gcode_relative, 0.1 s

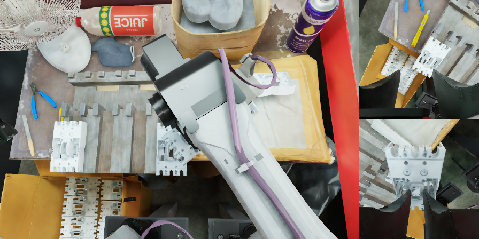R 239 8 208, 13 -18 -97, -78 -62 1, 20. L 219 398 258, 44 25 -86, 50 -86 1, 56. Camera 144 8 706, 23 7 -97, 1 -100 -7

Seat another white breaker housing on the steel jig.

T1 G91 G1 X-1.9 Y12.2 Z-2.3 A-0.2 B0.0 C4.1 S0.0
T2 G91 G1 X0.0 Y0.0 Z0.0 A0.0 B0.0 C0.0 S55.8
